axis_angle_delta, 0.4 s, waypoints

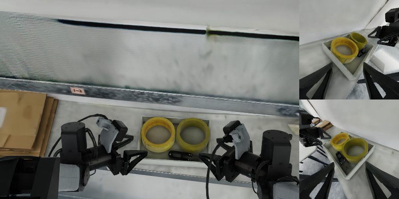R 358 -79 68, 49 75 -44, 74 -63 -25, 72. L 357 125 52, 50 -77 -39, -71 -63 33, 72. Camera -5 10 899, 52 9 -85, 10 -99 -5

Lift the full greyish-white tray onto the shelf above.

right position: -0.1 0.5 -1.0; rotation: 0.96 0.27 0.01 4.8; gripper: 7.2
left position: 0.0 0.0 0.0; gripper: 7.2
